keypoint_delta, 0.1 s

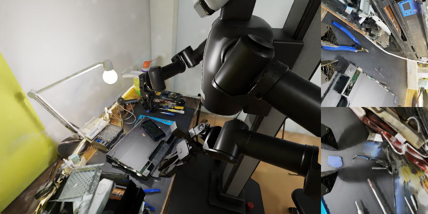R -83 705 889, 0 100 1, 73 1 -68, 34. L 3 617 375, -71 69 -15, -8 14 99, 22. Camera 717, 0 61 79, 100 0 0

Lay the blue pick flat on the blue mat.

R500500500525500477475500523 L500500500500500504500499496
